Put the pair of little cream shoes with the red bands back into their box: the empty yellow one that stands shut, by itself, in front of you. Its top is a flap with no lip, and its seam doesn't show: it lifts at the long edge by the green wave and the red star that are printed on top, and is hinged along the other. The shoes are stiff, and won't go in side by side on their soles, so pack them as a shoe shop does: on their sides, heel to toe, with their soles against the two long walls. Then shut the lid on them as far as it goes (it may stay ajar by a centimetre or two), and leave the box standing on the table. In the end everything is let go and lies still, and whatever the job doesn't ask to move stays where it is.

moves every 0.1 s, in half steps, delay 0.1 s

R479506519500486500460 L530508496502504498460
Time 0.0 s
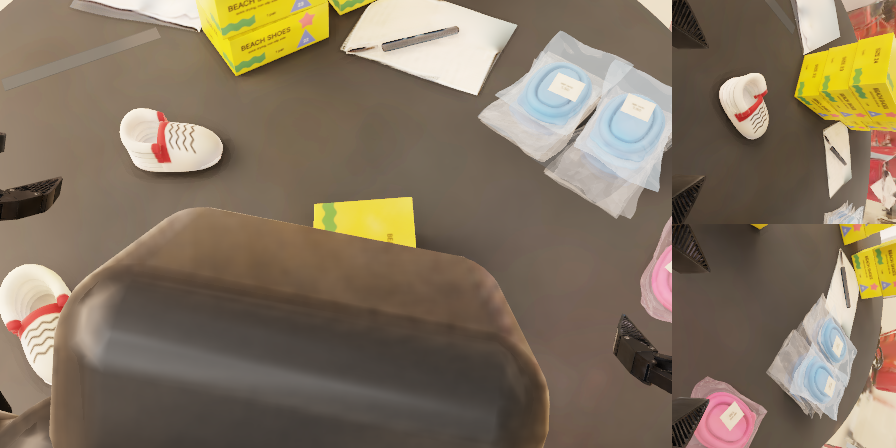C560 R595669319496561579600504503103e560654205 L412665368549559564579501439103e423660260

R458512535500472498460 L559514490503508495460
R434522558500456498460 L598526482507512493460e532502445
R417528574500444498460 L620532477508516490460e533498430
R411532582502438498460e601486555 L632544467504518491460
R407530584502438498460e599482576 L634542468506518489460
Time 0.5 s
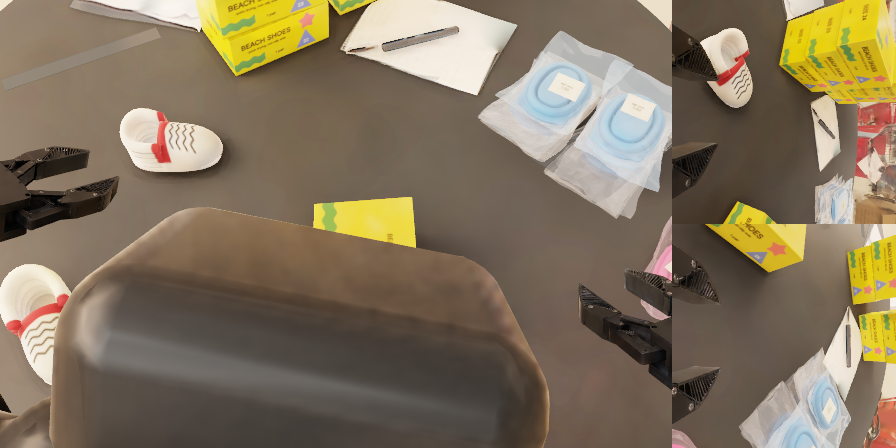C560 R578675333465560572591503542045e573652213 L436670366559551563572501431043e428660251

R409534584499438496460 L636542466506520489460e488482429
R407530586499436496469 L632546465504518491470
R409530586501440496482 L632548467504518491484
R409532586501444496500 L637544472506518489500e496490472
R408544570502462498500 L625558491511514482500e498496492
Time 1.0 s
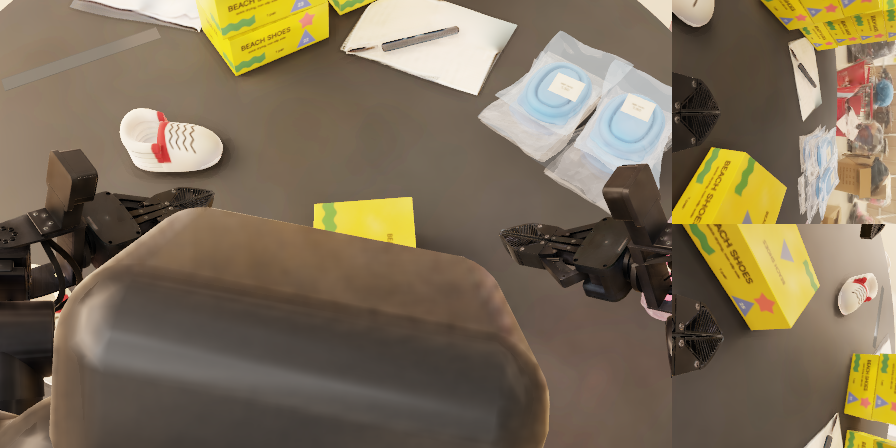C560 R556683351437562547560501580000e588649234 L466678361571541557563501422000e429657239

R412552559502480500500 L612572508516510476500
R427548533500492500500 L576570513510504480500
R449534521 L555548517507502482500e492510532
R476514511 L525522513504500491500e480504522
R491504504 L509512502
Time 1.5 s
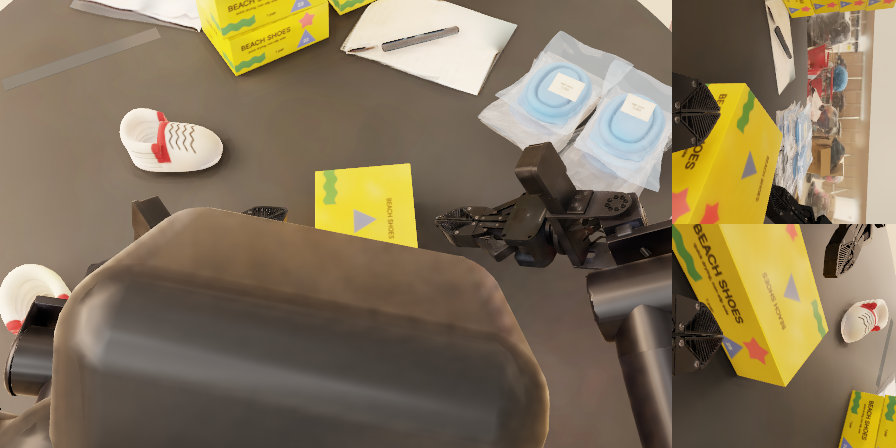C560 R540694361431562538549500587000e583650250 L487691363579523557559499419000e430658242

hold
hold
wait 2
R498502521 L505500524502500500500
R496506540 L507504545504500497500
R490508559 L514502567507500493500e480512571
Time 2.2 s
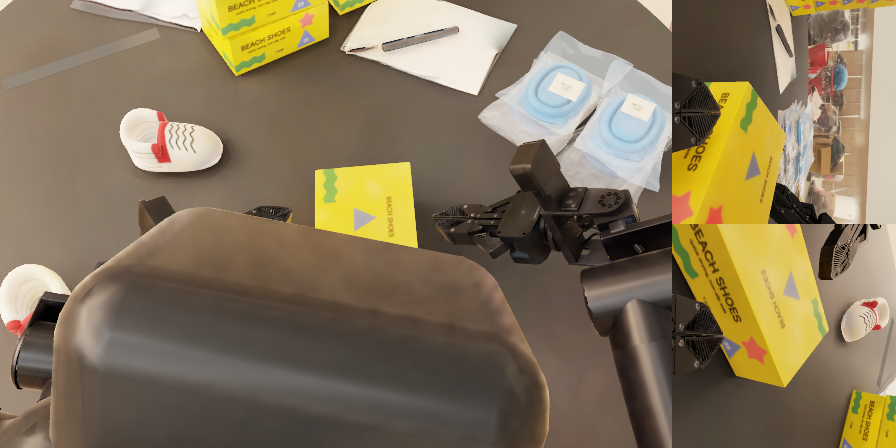C560 R539695364432562538549500587000e582650254 L488692367579522557558500419000e429659247

R490510569 L520504576506500491500e476510584
R476504554 L529506551507502493500
R466500535 L536500527508502490500
R468500515 L533500510505500493500e491500524
R478500504 L525502503e475496517
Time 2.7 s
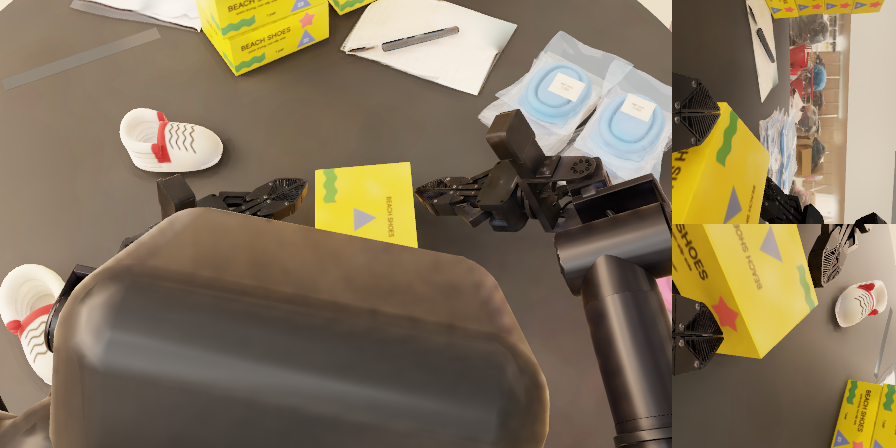C560 R533696375431562538549500587000e578648264 L494692378580511559559499419000e427661259

R490500500 L512504498
R494498499e508496500 L504502497
R494498499e509496502 L504502497
R493498497 L504502497
R493498497 L504502497
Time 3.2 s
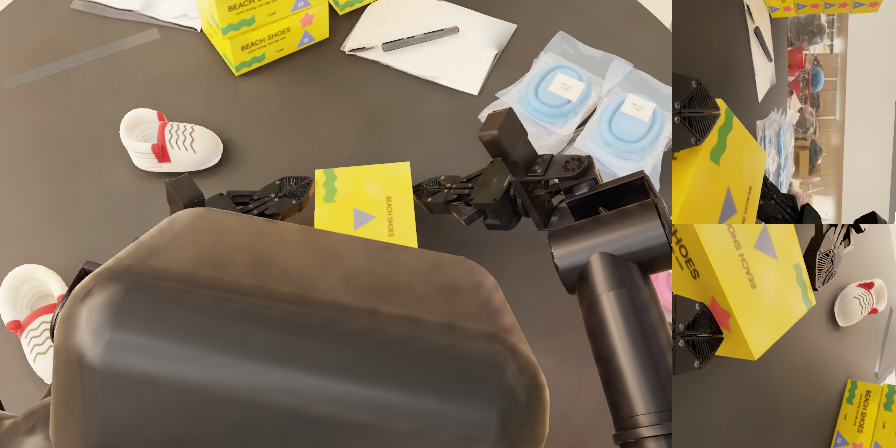C560 R533696376432562539549500587000e578647265 L495692378580512558559500419000e425661261

R493498497 L504502497
R493498497 L504502497
R495498497 L504502497
R496498499 L504496497502502498500
R496498499 L504488497503502495500
R496498499 L506474499505500493500e475496507
R496498499 L504462499508500490500e469494510
R496500499 L507452494509504492500
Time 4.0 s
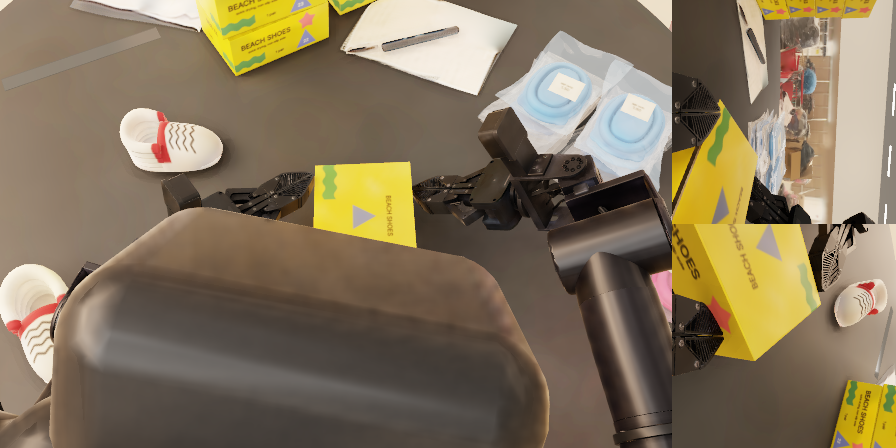C560 R533696376432562539549500587000e578647265 L495688378580505559559500419000e422660261

R496500499 L509446496506502491500
R496500499e511492502 L518432496503502495500
R496500499e513492503 L522428496500500502500e460488496
R496500499 L538418494496502509500e451486502
L549422488489504518500
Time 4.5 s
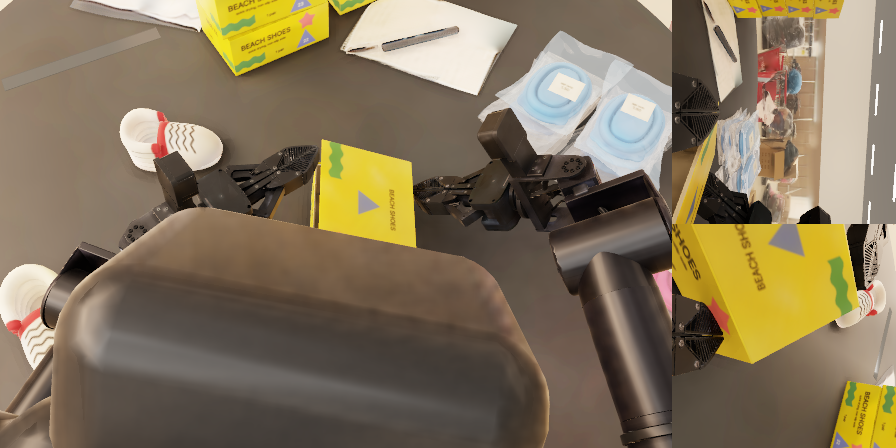C560 R532696375431562538549500587000e579647265 L499674379580504559559499420000e418659262

R505500503 L562416493488502521500
R509500502 L573416497486502523500
R516496499 L588428500488502523500
R524490495 L595434505490502522500
R533482491 L595454507491502518500
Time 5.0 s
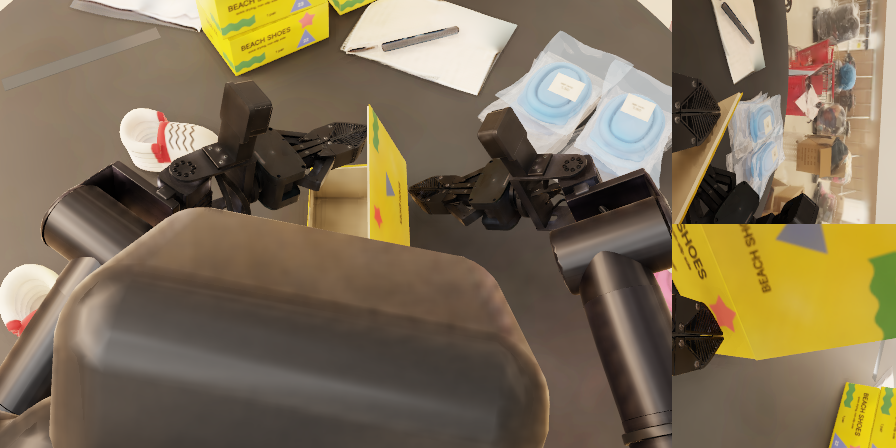C560 R533695375431562538549500587000e581646264 L518662376577534555559498419000e420658275

R541480490 L592458510495502513500
R547478488 L575478507496500509500
R549478488 L560486506497500507500
R548476486 L538496505
R546476486 L524494505498500502500e510490529
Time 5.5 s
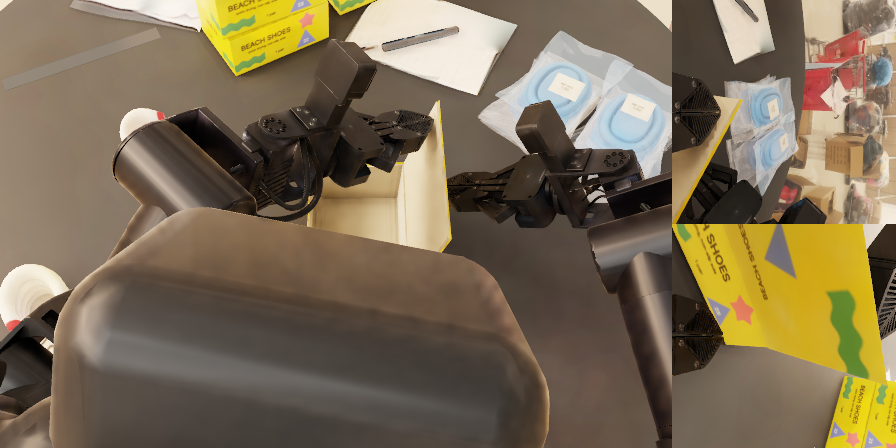C560 R542690372431562538548500587000e586644262 L534658377574543552558500418000e433657289

R544472485 L485492505e479490519
R542468485 L450486506
R537464482500504500500 L417488515501500504500
R535464481 L403496514499502506500
R526462478500504500500 L384508534499506516500
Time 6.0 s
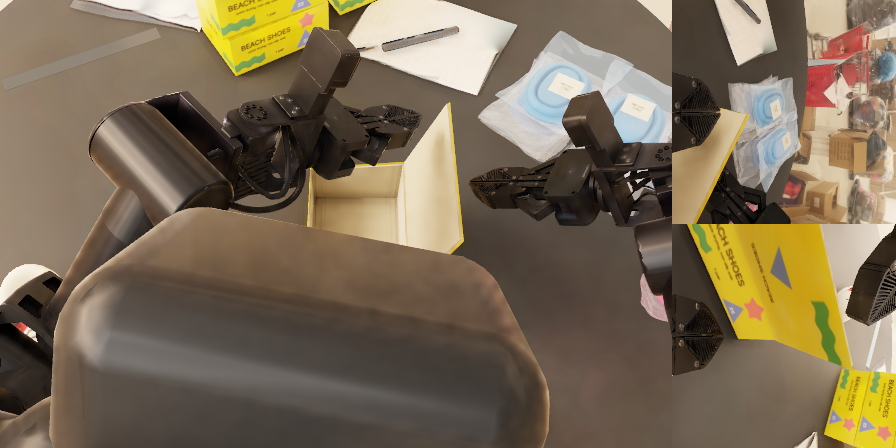C560 R553680368432562539550500587000e592642257 L524656378574546550556500417000e424653294

R524458479500506500500 L376520542497512523500
R518454478500506500500 L367522558497514527500
R516456476500506500500 L367518560498514529500
R514456477500506500500 L367520560498514529500
R516456476500506500500 L370518555497516527500
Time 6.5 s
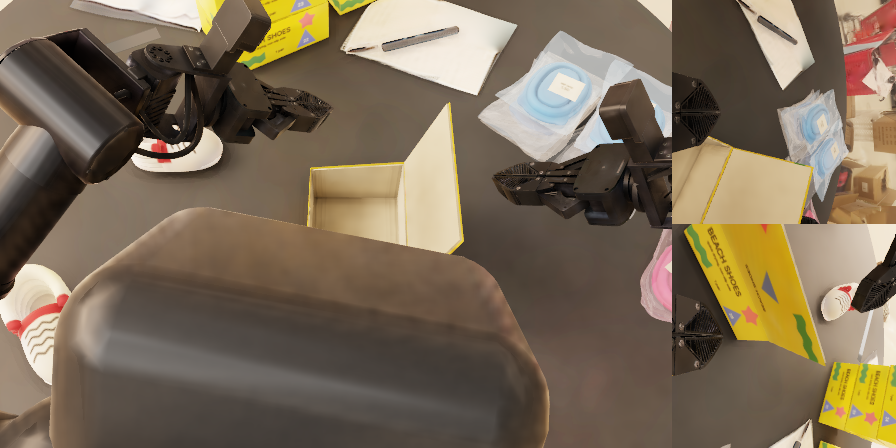C560 R557670363434562542554500584000e596641252 L498662385570561537543505410000e404641302

R516454476500506500500 L367522556498516529500
R514454477 L368520556498516529500
R514454479500506500500 L370520555497514527500e470440522
R516456478500506500500 L370518555497514527500e484452524
R514460479500506500500 L376520552495516527500
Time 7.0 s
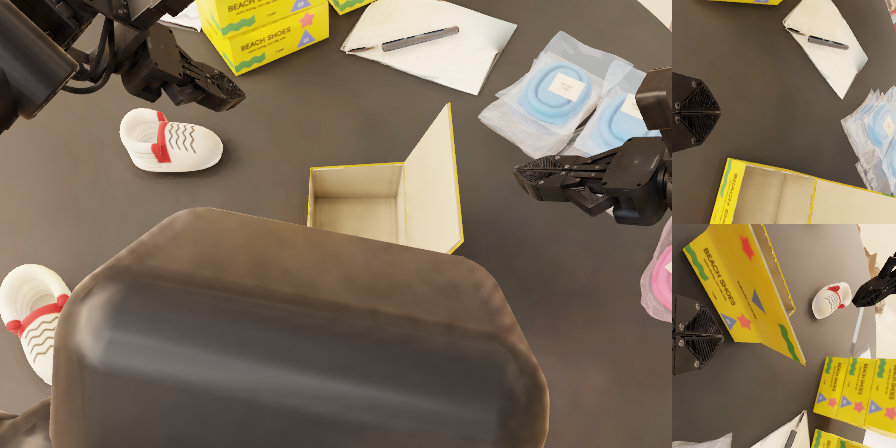C560 R560658358436562546558500581000e600639247 L464669398557579521523509403000e391622309

R512464481 L376518554495516527500
R509472486500504500500 L376518554497514525500
R508480490 L378518552497514523500
R503490493 L393540538497508515500
R502498498 L412558528500504508500
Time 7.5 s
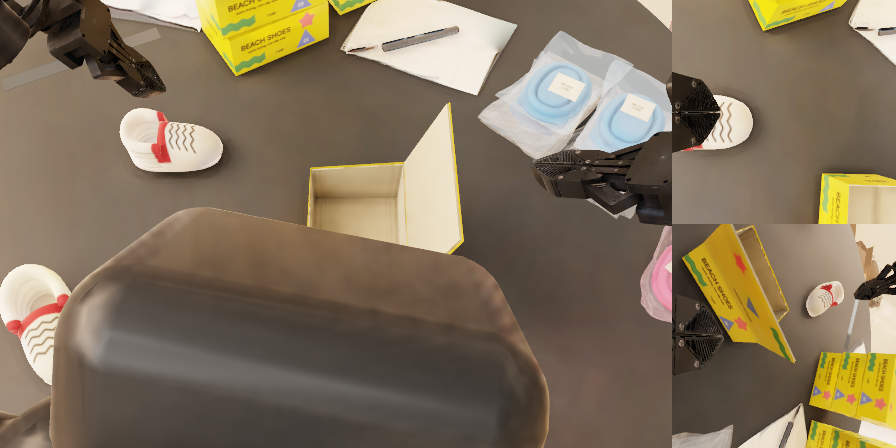C560 R562651355437562547560500580000e601637246 L435677408542590511507509401000e393615316

L437558513
L458544506
L485520505e511514502
L495508503e506510499
L507500503
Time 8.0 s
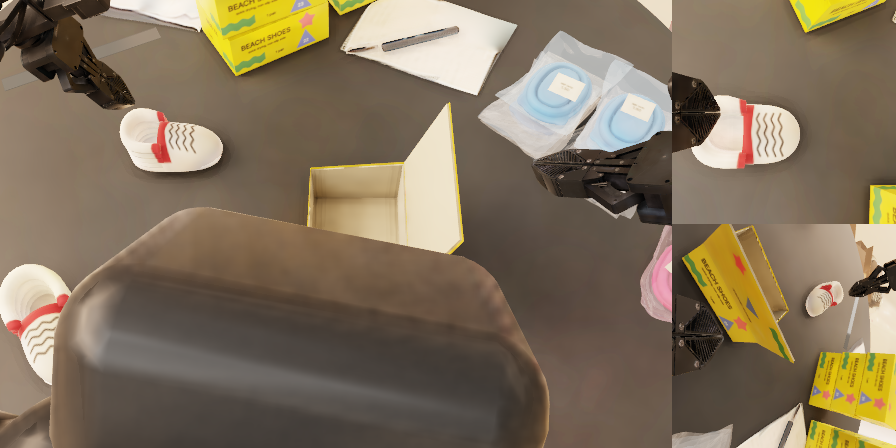C560 R562651354437562547560500580000e602637246 L425686410540591510506508401000e396616318

hold
hold
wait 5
L507510503500500500540
L513520505500500500540
L522538508500500500535
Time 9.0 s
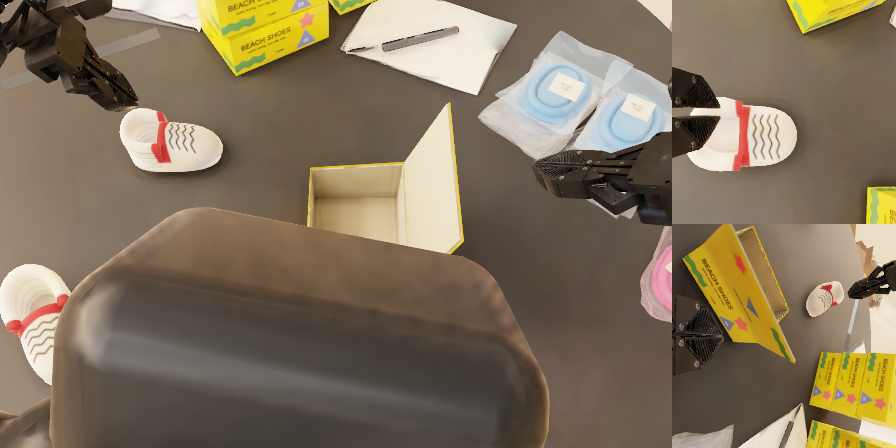C560 R562651354437562547560500580000e602637245 L426687410540591510506509401016e397617318

L526552509500500500516
L527554505500500500506
L526550505
L519540502
L517532503
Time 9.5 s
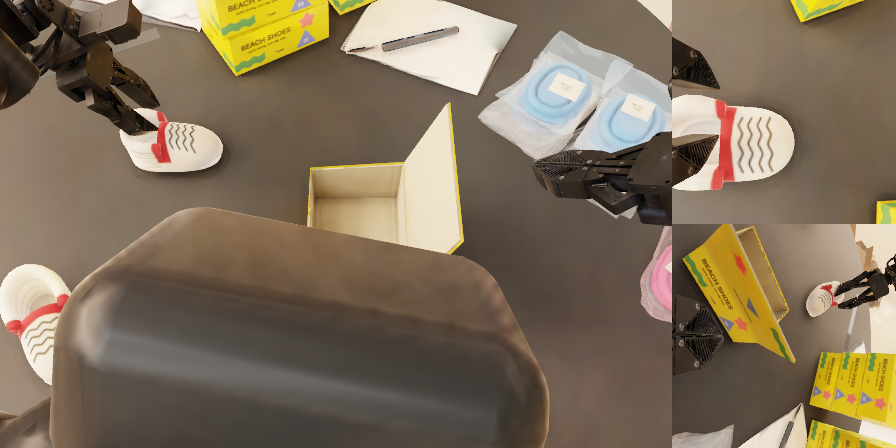C560 R562651354437562547560500580000e602637245 L432700412540591511506509401042e404621321

L509514502
L502504502
hold
hold
hold
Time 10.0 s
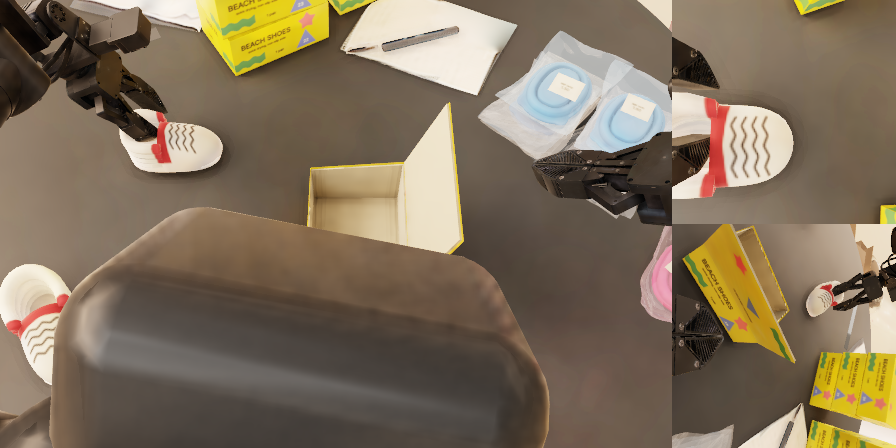C560 R562651354437562547560500580000e602637246 L433702412540591511506509401042e407621322

hold
R478488502508494488540 L500498502500500500467
R454478505514488477540 L500498500500500500467
R416460509525478462540 L500500500500500500475
R395452513531474451540 L500502500500500500483
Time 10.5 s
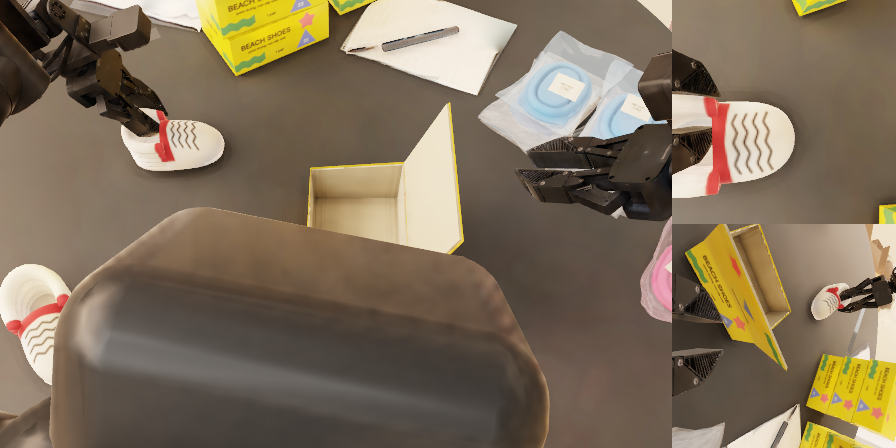C560 R555648356444567549554484583037e603634250 L433701413540591511506509401027e406621322

R378446513534468446540 L498478498500500500483
R374446514535466444540 L498454498498500500483
R374460514535468444531 L502426498497498496485
R370474512535466444518 L507410496497496495485
R369496510533466444508 L536420478483486479485
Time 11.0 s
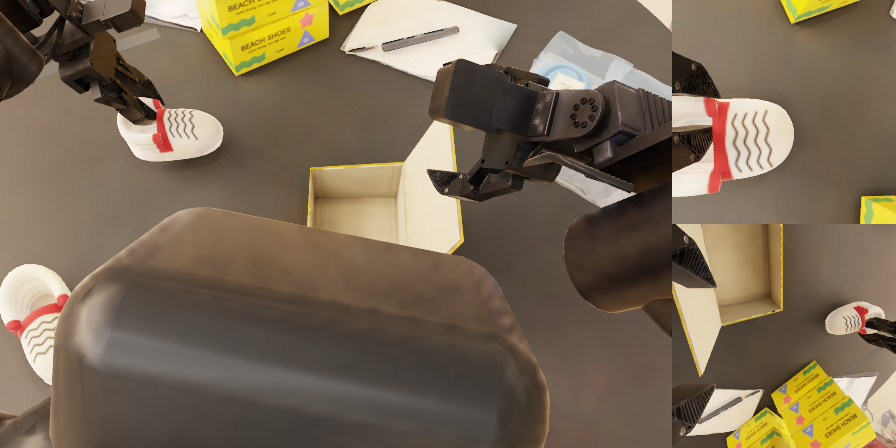C560 R526639360466573559514442580090e601622271 L434689412542590509508506401024e403620321

R371510510533466442500 L563440459468478466490
R375530509533466442500 L579462449461474459490
R378544511533468442500 L588470449460472455490
R382552512531470441500 L587476445458472455490
R382552512533468440500 L584476444458472455490
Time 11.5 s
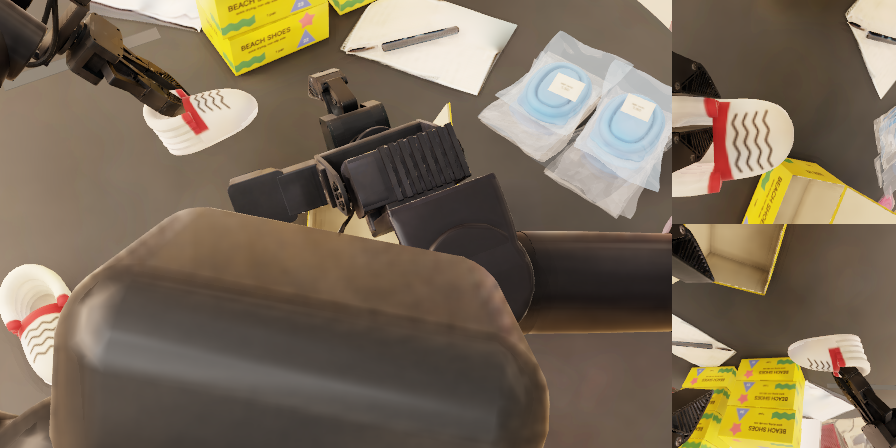C560 R496647364483566573462427557092e583610295 L453678400571570496527467410024e402622318

R392550520532472447500e380488551 L581476449461474457490e513548475
R401552524527476452500e390512531 L575480450463476461490e516554470
R437556540514486471500 L563484460471482467490
R464550552507492486500 L541490469479486478490
R489542557 L520494486492492489490
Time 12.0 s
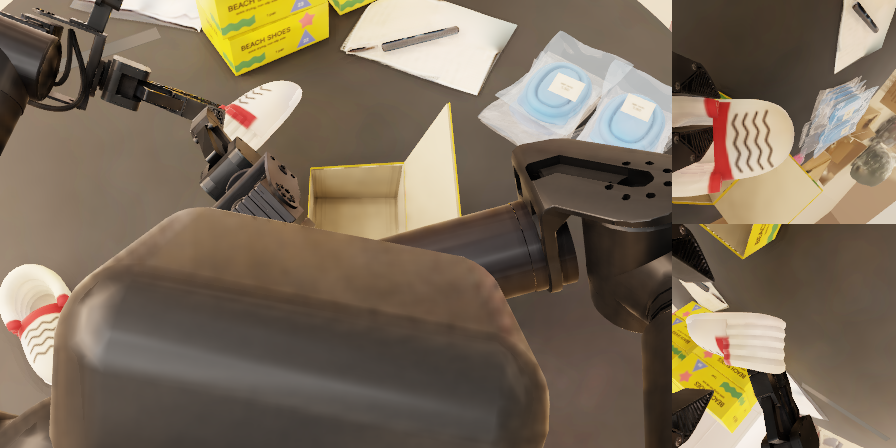C560 R476659373489555583431436533092e561609304 L469673390590544495529435430024e404631314

R490534549e487540488 L507498493
R494524540e491538487
R496522529
R495510515 L502496500
R495502505 L502496500
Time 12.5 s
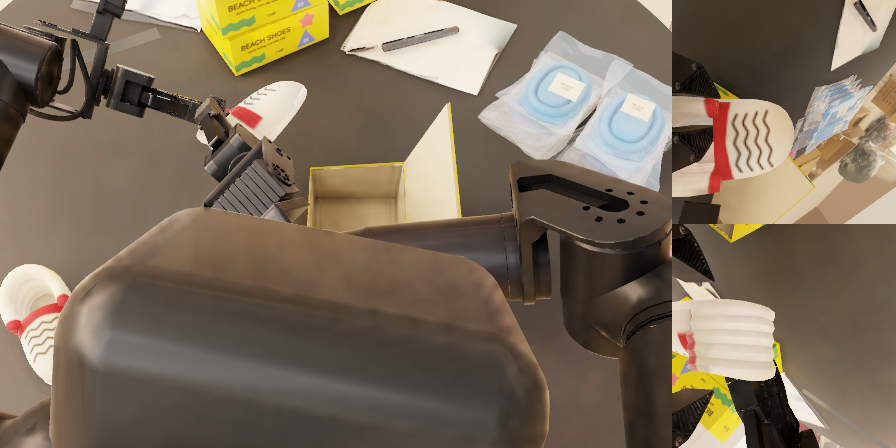C560 R475665382490555583430436533092e558615302 L470673389590543496529434430024e404633312

R496498499
hold
hold
R496498499
hold
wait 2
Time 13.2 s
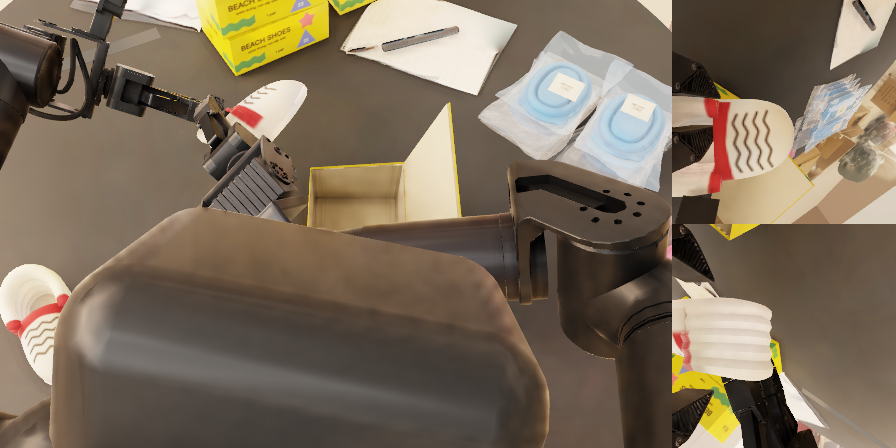C560 R474665382489555583430436533092e558615302 L470673389590543496528434430024e404633312

hold
R502500502496496503462
R505500503495494505462
R509498506496498503468
R505496503498498500485
R505498503500500500485
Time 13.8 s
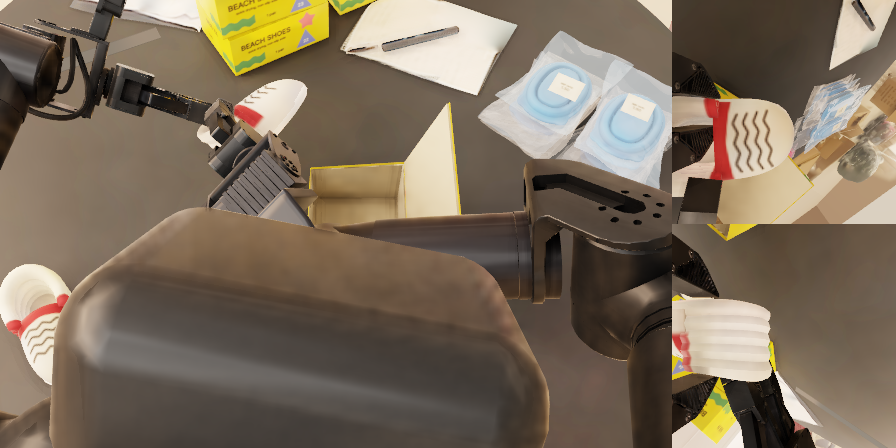C560 R475665382486557581431436533069e560615302 L470672389590543496528434430024e404633312

R505498503502500500486
R503498504
R503498505
R503498504
R503498504
R503498504
R503498504
R503498504
R503498504
R503498504 L500500500498500500518
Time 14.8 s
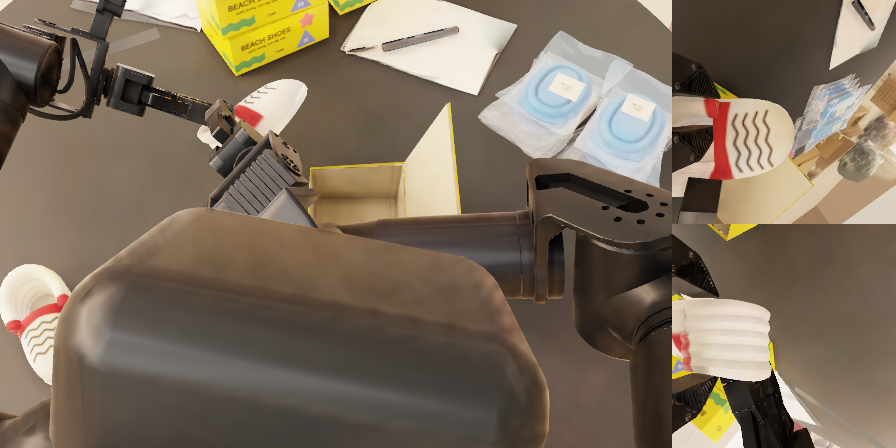C560 R475665382485557581430436532069e561615302 L470672389590543496528434430024e404633312

R503498504 L500500500498500500518
L500500500500500500515
R497502496 L496498503502500500506
R497502496 L498500502
R497502496
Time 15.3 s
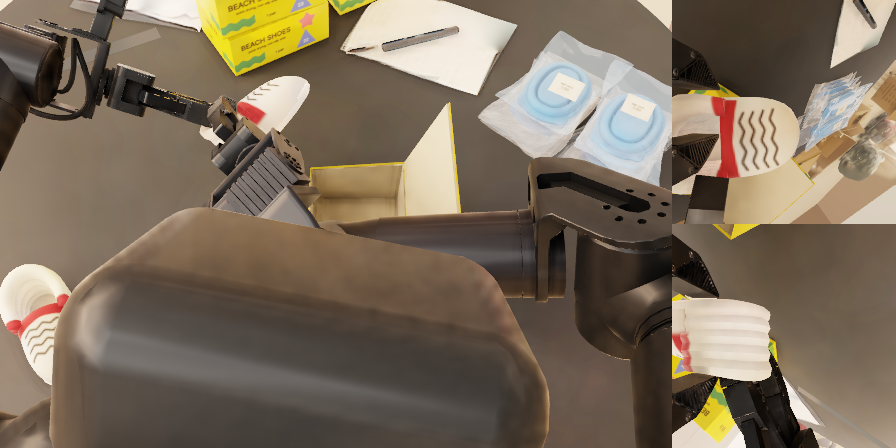C560 R475665383486556582430436532069e561615302 L470672389590543495528434430041e404632312

R497502496
R497502496
R497502496 L476488503
L454478503
L425468505
L415462503502502502500
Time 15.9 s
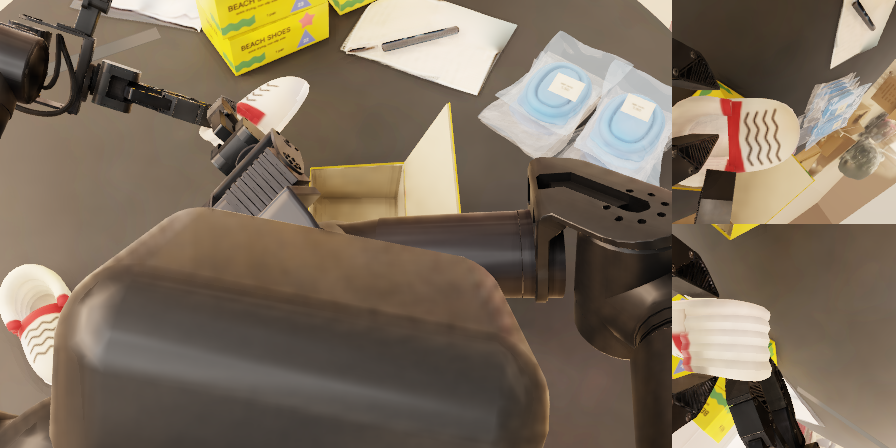C560 R475665383486556581430436532069e562614302 L464670389590542495527434430041e401630312

R511500485490494492490e522496498 L405470477515524505500
R525500472480488484490e539478500 L404484452529544510500
R548490464470482473490 L407502433535556513500
R558484453464474464490 L411508424538560515500
R564472454466470462490 L415514422538562515500e452462477
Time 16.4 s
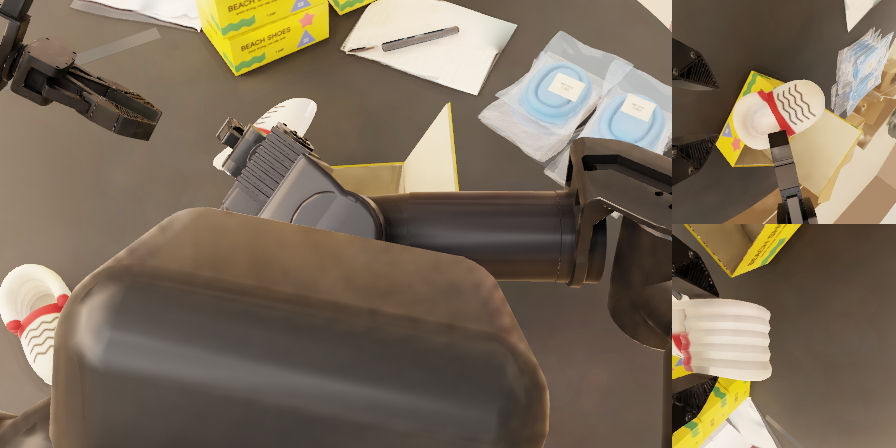C560 R482667372488576564416459534069e568607303 L441664377581552473499456410041e390621309

R568474451463470461490 L416514421538562515500e446444476
R568476451461472459490e513436505 L411524422538562515500
R568478455461472459490e495448507 L411530422538564515500
R566484454461472461490 L413548422538562515500
R566484452461472461490 L413560422538562515500
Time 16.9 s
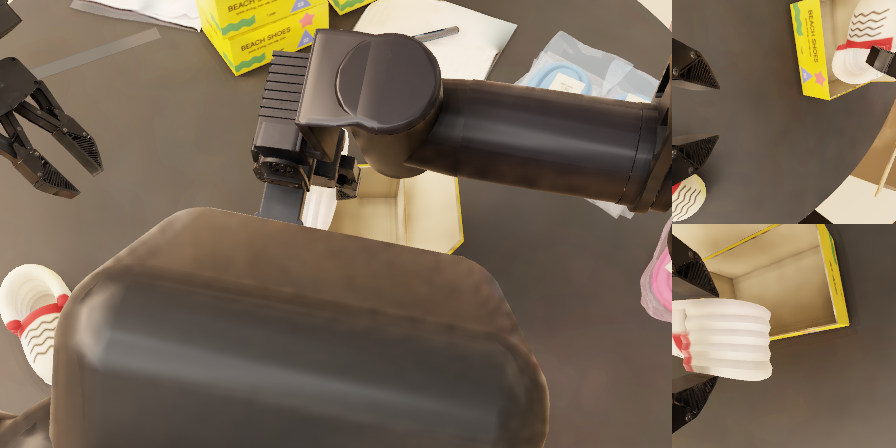C560 R499665355507596528401503515069e573592305 L420671358552574457449487415041e379611303

R563512467474480471490 L421570424533558514500
R560540484484488481490 L430572427531554512500
R551552490492496489490 L448554443522540510500
R538546498 L460536455512528508500
R520526500 L481518477505514503500
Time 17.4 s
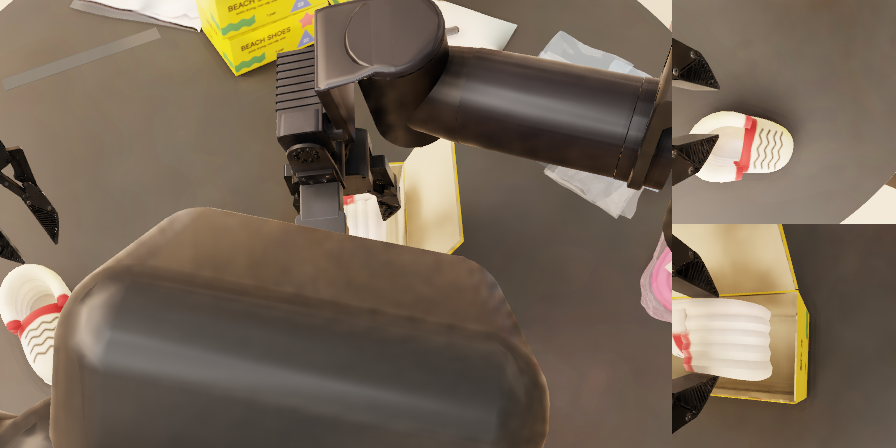C560 R511672350519597516402519503069e571589305 L405685344528588462419500442041e374607297

R508510498 L492506491e496488501
Le498490502
L496496503
hold
hold
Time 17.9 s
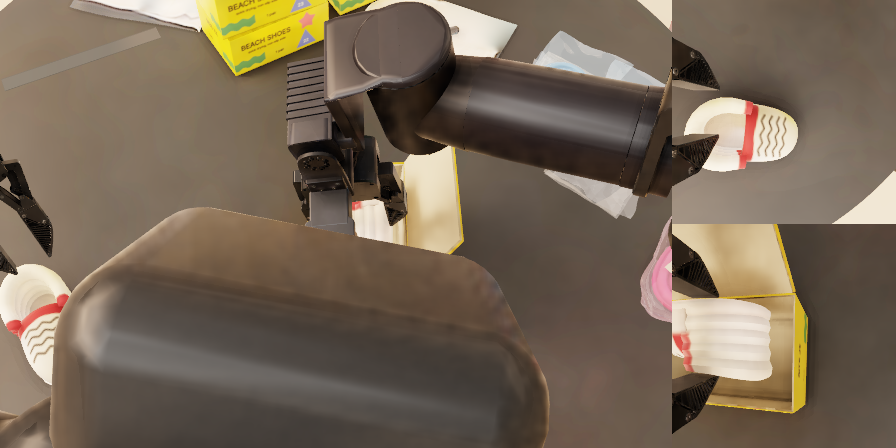C560 R512673350520597516402519503069e572590305 L404686343527588462418500443041e374606297

hold
hold
hold
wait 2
R504522497 L507512494
R505542497 L510526488
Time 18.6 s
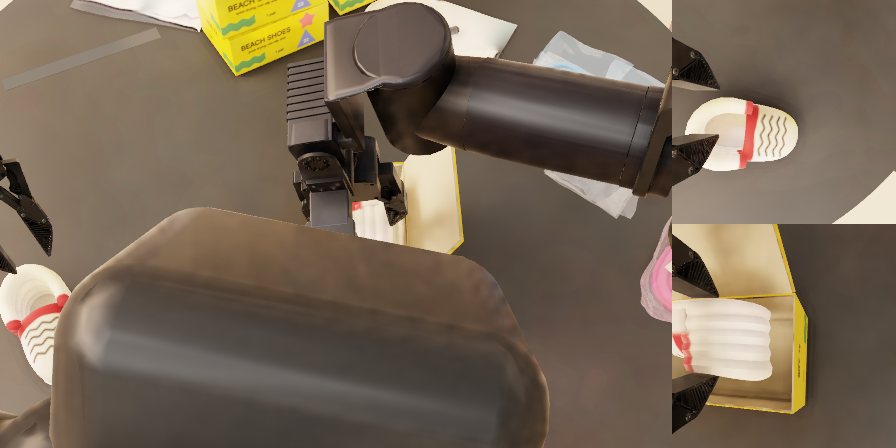C560 R512674350519597517402519503069e572592305 L405686343527589462418501443041e374606297

R509556492 L512540479
R509560492 L515546474
R507554494 L517544474
R505546495 L515542474
R504536499 L512534481
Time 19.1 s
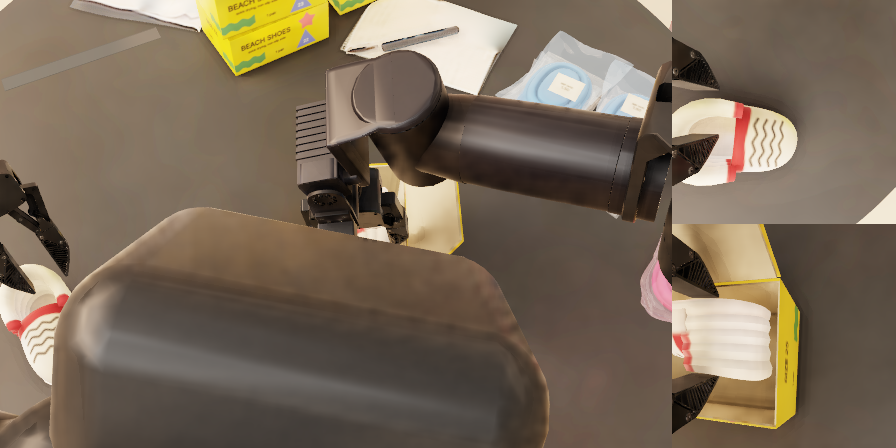C560 R514687349520597516402519503069e572597304 L408696338527589462418500443041e374607296

R504532499e499534494 L509528484
R504528499e499534494 L507524486
R499530496 L505522487
R500516500 L504514491
R500504500 L503508495
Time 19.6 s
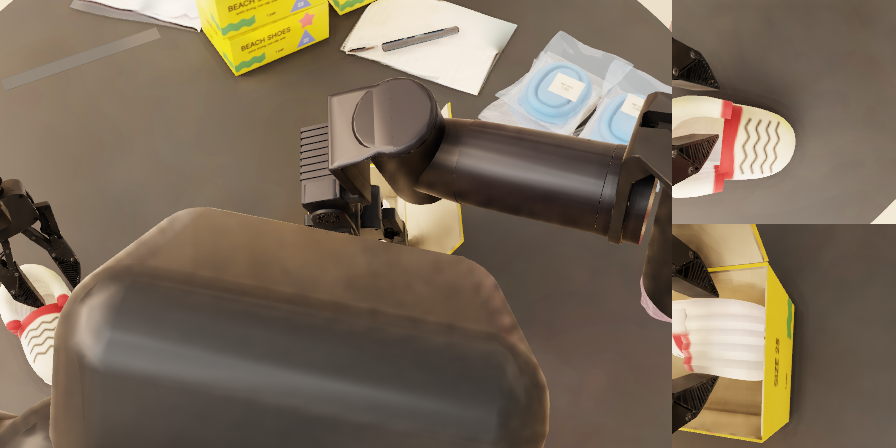C560 R515694349520597516402519503069e571602303 L410701336527588462418500443041e374609296

L502504498
L500504498
hold
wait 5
R500500502500500500514 L500500500500498500468
R500500502500500500508 L500500500500498500468
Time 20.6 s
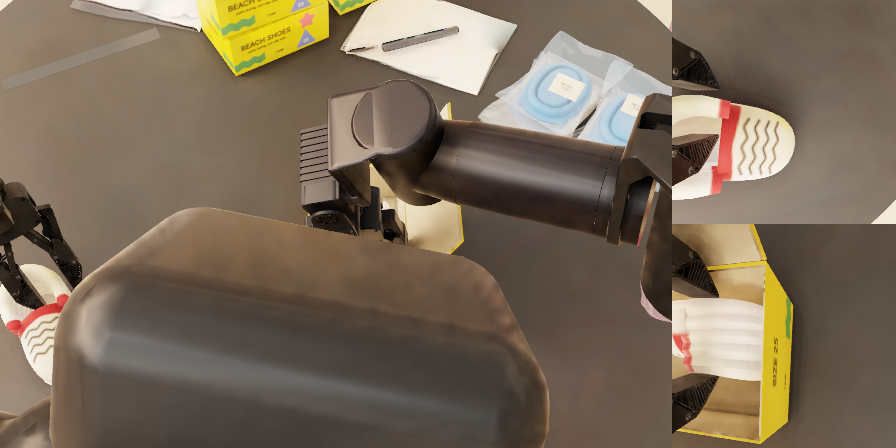C560 R515694349520597516402520503071e571603303 L410702335527588462418500443034e374609295

R500500500500500500505 L500498500500500500475
L500498500500500500484
L502498500500500500484
L502498500500500500484
hold
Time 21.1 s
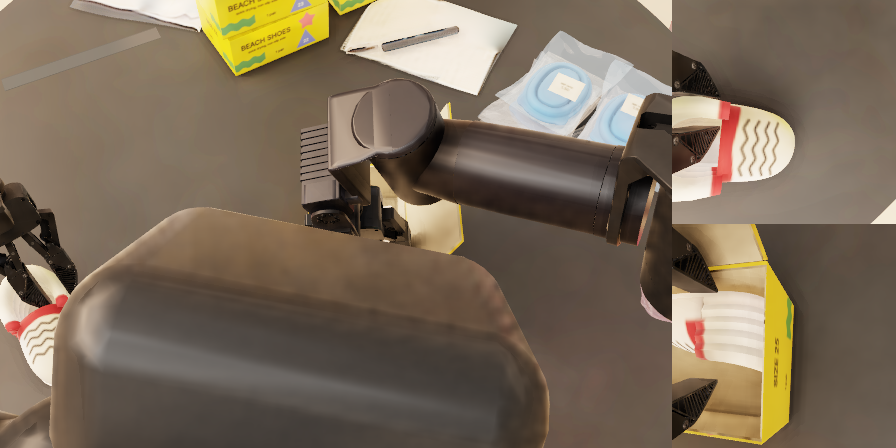C560 R515694349520597516402520503077e570603304 L410701335527588461418500443026e374608295

hold
R502496500500500490500 L500474500
R506492499500500478500 L500448500
R504492501498498472500 L499420504502496498490
R507492503500498469500 L506404509501490494490
R515494503500500480500 L521420522498470478490
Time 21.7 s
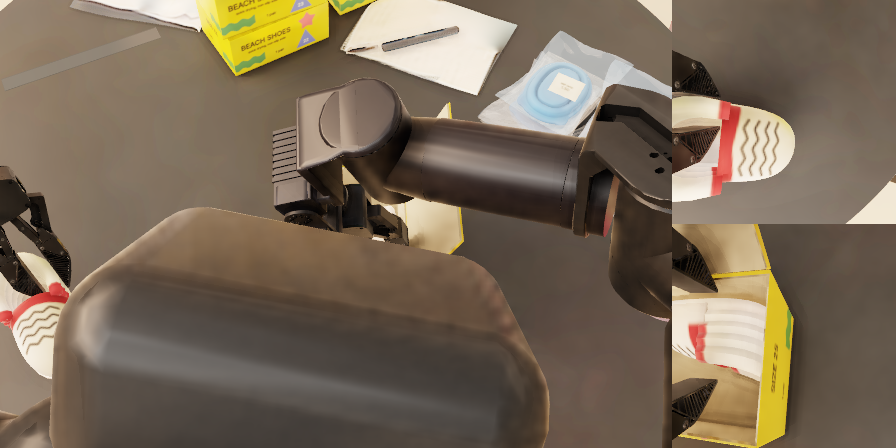C560 R516692349537592515407537502077e564602305 L412687336532587462421503439026e371601293

R523498501500500490500 L539444533493452465490
R521478504 L539468533490444461490
R506460501 L541474532490444461490
R495434503 L541478528490446461490
R493420504 L542478528490446461490
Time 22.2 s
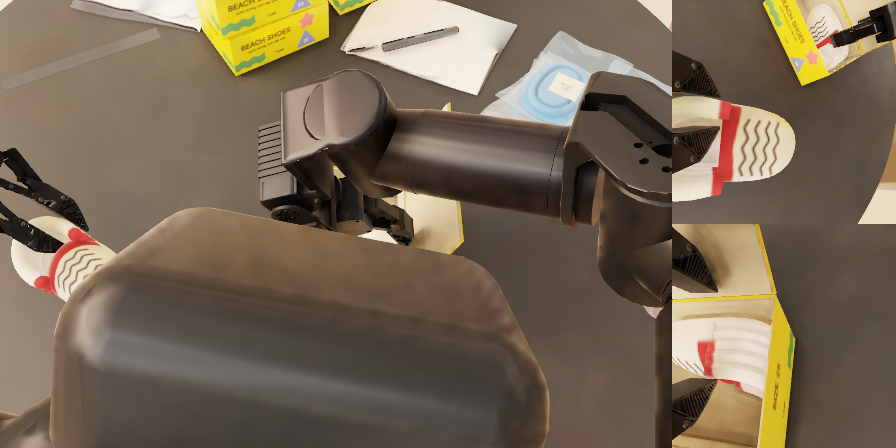C560 R518686348541590515409541502077e562599306 L424675346571568482458520412026e369594291

R493432507 L544478526488446460490
R495450505e499446506 L546478525488446460490
R498476502e495452505 L546478525488446460490
R506486509 L548476523489448457490
R505500503 L550476524489448457490
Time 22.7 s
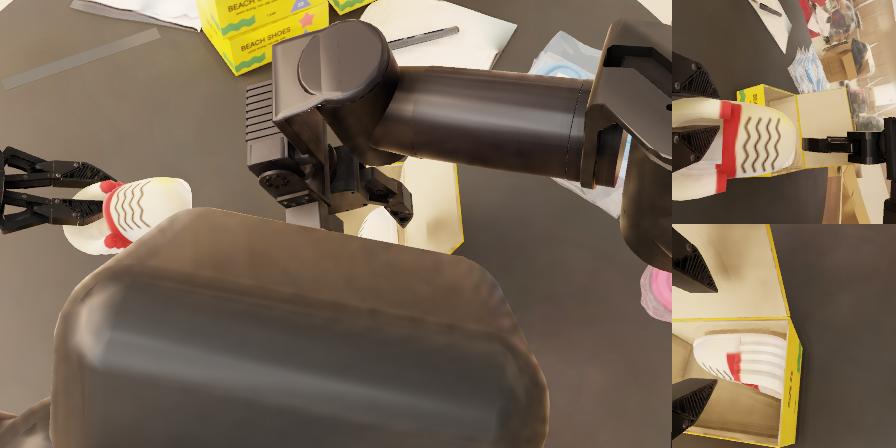C560 R517674349541590515409541502077e562589308 L437666358591532526521518404024e367592288

L554476526489446457490
Re496482501 L556474525489446455490
Re494478501 L556472525491446455490
R505496503 L557472527491446455490
L559468527490448453490
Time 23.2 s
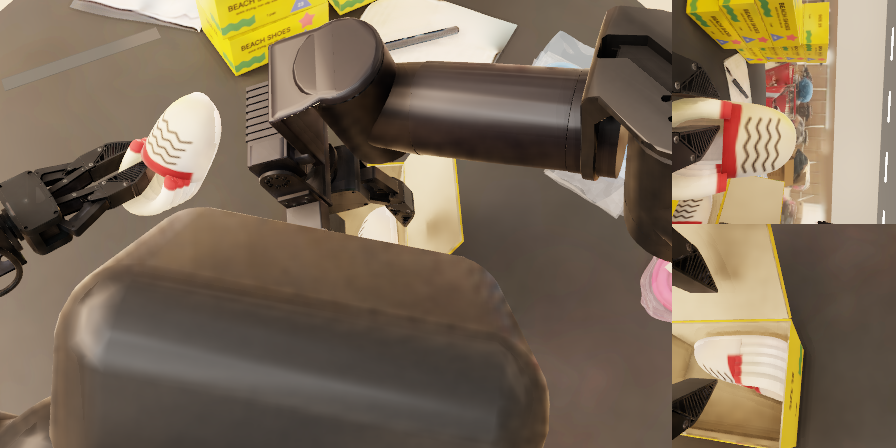C560 R517674349541590515409541502077e561587308 L447659367575506565566497425024e368600286

L554470526493454456490
L552470524496458460490
L542472524495464466490e532592477
L539472521496470470490e536586474
L516486509499482484490
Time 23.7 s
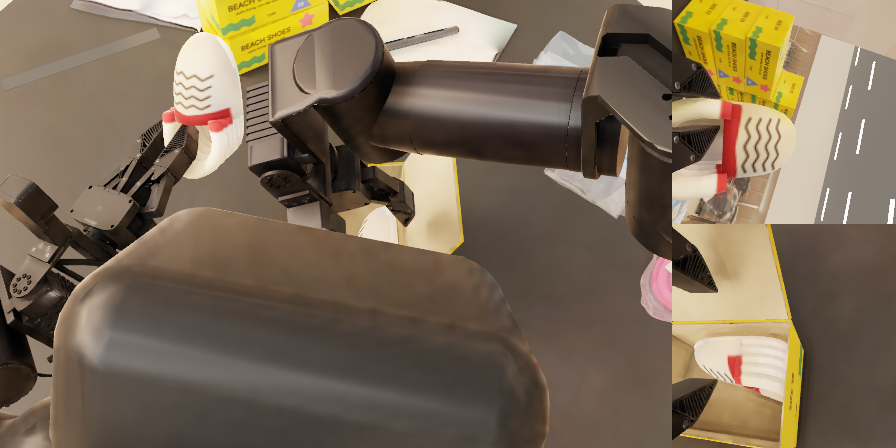C560 R517674349541590515409541502077e561586308 L457653375543491590584469456024e374619284

Re496488501 L510496500499496494490
Re496490501
hold
hold
hold
